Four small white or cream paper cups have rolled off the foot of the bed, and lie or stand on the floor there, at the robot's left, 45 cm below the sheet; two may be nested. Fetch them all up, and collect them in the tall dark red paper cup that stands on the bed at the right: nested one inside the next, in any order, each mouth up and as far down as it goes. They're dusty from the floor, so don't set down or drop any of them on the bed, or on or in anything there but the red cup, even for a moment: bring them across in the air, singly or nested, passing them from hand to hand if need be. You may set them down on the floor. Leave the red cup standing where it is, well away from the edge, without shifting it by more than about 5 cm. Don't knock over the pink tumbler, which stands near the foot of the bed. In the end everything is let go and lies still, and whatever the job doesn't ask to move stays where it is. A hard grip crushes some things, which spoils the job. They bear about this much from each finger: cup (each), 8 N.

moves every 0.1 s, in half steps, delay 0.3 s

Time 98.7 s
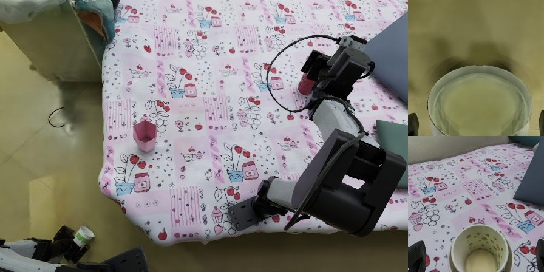C565 R604625369540527588591499458090 L391786249518596523420500560097

hold
hold
hold
hold
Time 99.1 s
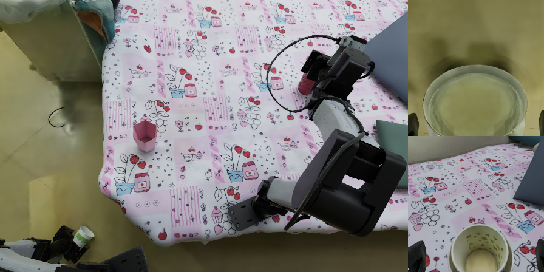C565 R604625369540527587591499458090 L391786249517596524420499560097

R481476492500500502508 L498498500500500500460
R459456484500498504508 L498498500500500500460
R467448489 L498498500500500500483
R461446486508500503500
R448472477499500508500
R430478472497498510500
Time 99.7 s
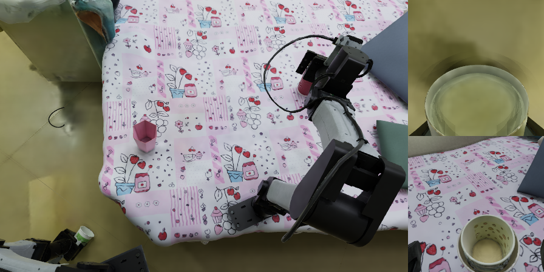C565 R599621367538529588592500461097 L391785249518595524420500560060

R454474480503500506500
R456478480503500506500
R446492475497500510500
R430494470497498512500
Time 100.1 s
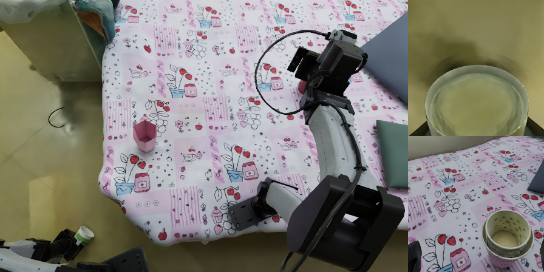C565 R588617363533533589593503464097 L391785249518595524420500560060

R452488478501500508500
R456490478501502508500 L492486503
R446500475497500510500 L484472505502500504500
R432498472499498512500 L480458504
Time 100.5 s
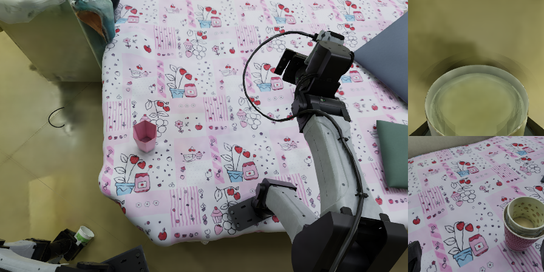C565 R577617358527537589595506469097 L391785249518595524420500560060

R456492480501500510500 L482464504
R458494478501502510500 L485460509504500504500
R448498475499500510500 L495452512506500503500
R432498470499496512500 L499442514508500501500
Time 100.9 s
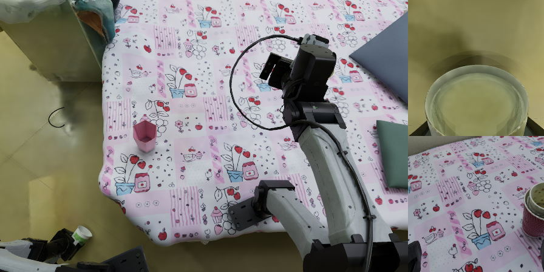C565 R565617353521540589596510473097 L388781249516596524420498560060

R456492480501502510500 L493456515508500503500
R458492478501502512500 L494450524510500503500
R450494473499500512500 L505442529512502501500
R435496468499496514500 L513432535514502497500
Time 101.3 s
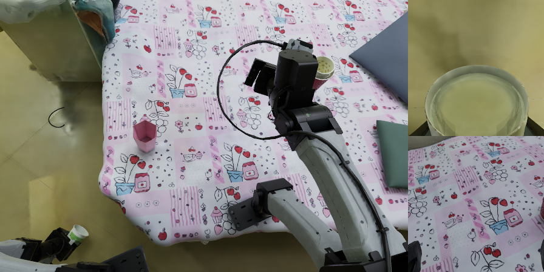C565 R554618349513544589597513479097 L387773250516595526420497560060

R456492480503500512500 L505448533512502499500
R458492480503502512500 L506442541514502501500
R450496473499500512500 L516434544516502497500
R435496466499498514500 L522424550518500496500
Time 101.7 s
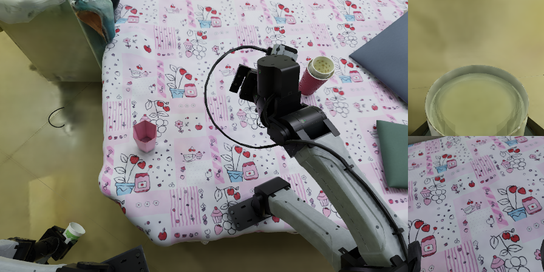C565 R543618343505546588597518485097 L387764253516594531420494560060

R456494480501502512500 L510440543516500499500
R458494480501504512500 L512438543516498497500
R450500475499502510500 L520434544518498496500
R432504470497498512500 L522424550520498496500
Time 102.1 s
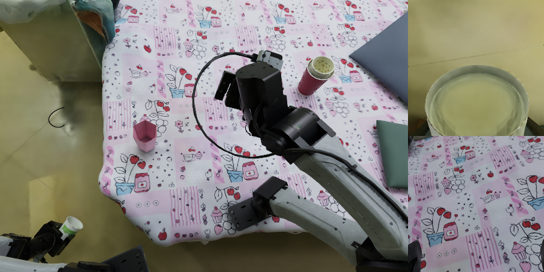C565 R532617337496547588597524491097 L388753258516592537421490561060

R453504482499502510500 L514440545516498497500
R456502480499502512500 L514438545516498497500
R448502473499500510500 L522434546518498496500
R433502468497498512500 L524422550520498496500
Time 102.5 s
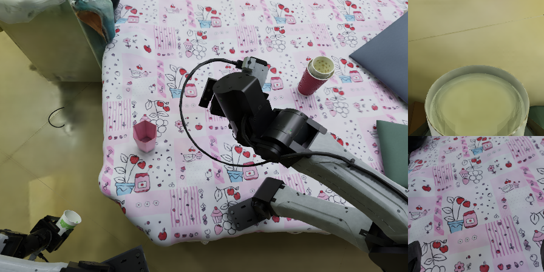C565 R522618332489549586596529496097 L390743263517588544422485560060

R452502480499502510500 L516440544516498495500
R452502478499504510500 L516438544516498495500
R446504471499502510500 L524434544519498494500
R433502466501498512500 L530422549521498494500
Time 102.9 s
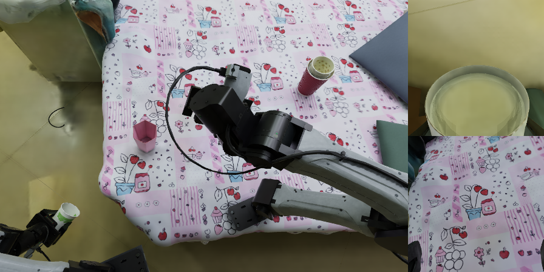C565 R512618326482551584594533501097 L391733269516585550422480559060

R452502478501502510500 L522438542517498493500
R452502476501502510500 L524438542517498493500
R442500471501502512500 L530436543519498492500
R431504464499498512500 L536424547521500492500
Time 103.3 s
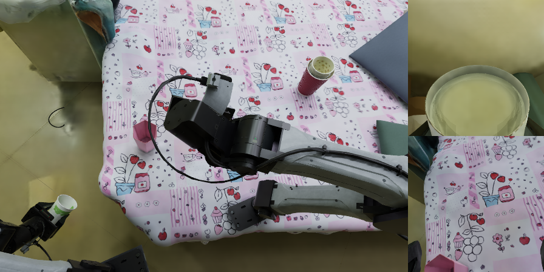C565 R502620320475551582593538504097 L392722275515581557423474558060

R450504475501502508500 L529440539517498491500
R450502477501502510500 L529438539517498491500
R440502472501500512500 L535436539517498490500
R427504465501498514500 L536426545519500490500
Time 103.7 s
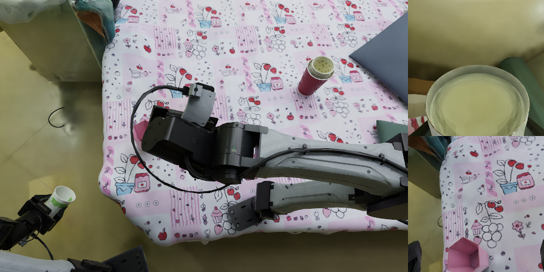C565 R492620313469552580590542507097 L394712280515576563423469556060

R444506475501500510500 L529440537515500489500
R444506477501502510500 L531440535515500487500
R436506474501502512500 L537438535517500488500
R423510467501500514500 L540426542519500488500
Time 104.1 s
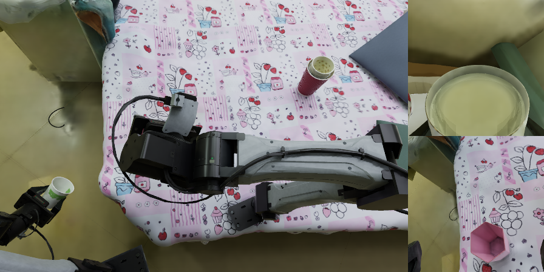C565 R482621308464551578587548510097 L395702286514571569424464553060

R444512477501500508500 L533442535515500487500
R446514479501500508500 L533442535515500487500
R438514476501500510500 L537438535515500485500
R424520471501500512500 L541424540519502488500
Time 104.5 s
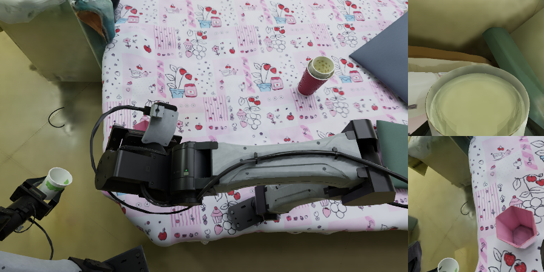C565 R471622302459550576584553511097 L398691291515565574424460551060

R447520481501500506500 L531444531515502487500
R449522483501502506500 L531444531513502487500
R443520483501500508500 L535442533513502485500
R430526478499500510500 L539424540517504488500
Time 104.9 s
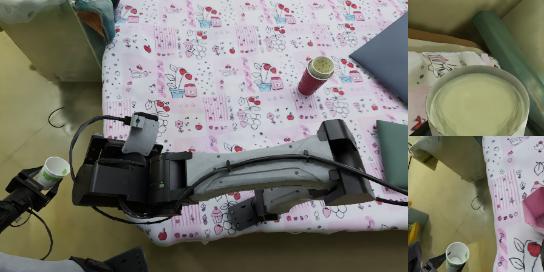C565 R461624297454549574581558512097 L400681296515559579424456548060

R453526486 L533446529513504487500
R449530487501500506500 L532450527513504485500
R435532484499498510500 L531446531513504485500
R439536484499498506500 L529444531513504487500
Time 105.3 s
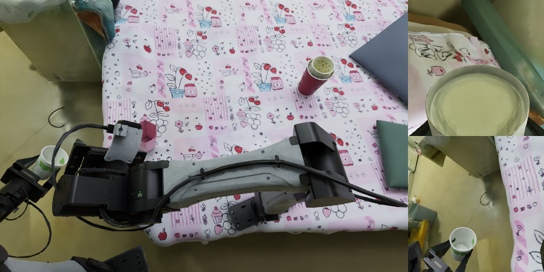C565 R452627294451547573578562512097 L402671301516553583424453545060

R439548486500498502500 L527444531513504489500
R431550490499496506500 L521448530513504491500
R447540491 L518460526511504491500
R452548498500496500500 L512474519509504493500
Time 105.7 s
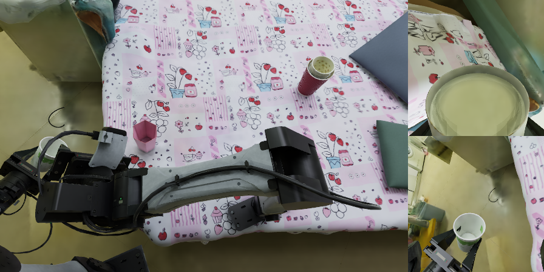C565 R443630293447545572573567512097 L405664305518549585423453543060

R445546505500496502500 L509484513507502495500
R440550519502496502500 L509486513505504494500
R449558528 L511488511505504494500
R469546529503498494500 L511488511504504496500
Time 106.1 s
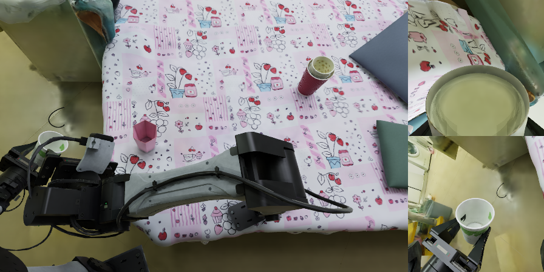C565 R433634291443542570568573512097 L405660306519546587422453542060

R475538532503500494500 L507490509
R477530530 L501492506
R477532530503500494500 L500494504
R481536530503500492500 L498494504
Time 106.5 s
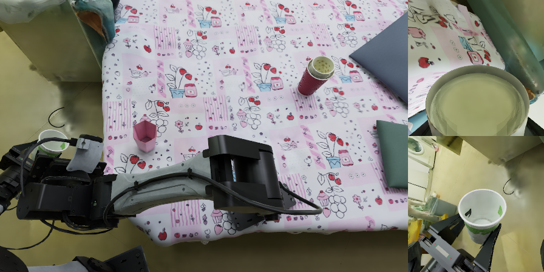C565 R427639293441541569566574513097 L407660307521545587422454542060

R484534527503500494500 L498496504
R484532525503500494500 L498496502
R486530523503500494500
R486530523503500494500
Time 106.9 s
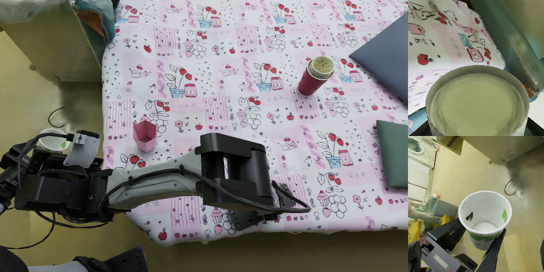C565 R424640296441541569566574513097 L407659308521544587422454542060

R488530523503500494500
R488530523503500494500
R492528519503500494500
R495526516503500494500
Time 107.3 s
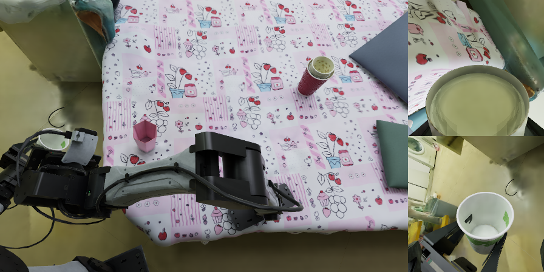C565 R423641298440541569566574513097 L407659308521544587422454542060

R495524512503502494500
R495524514503502494500
R497526514503502494500
R501524512503502494500
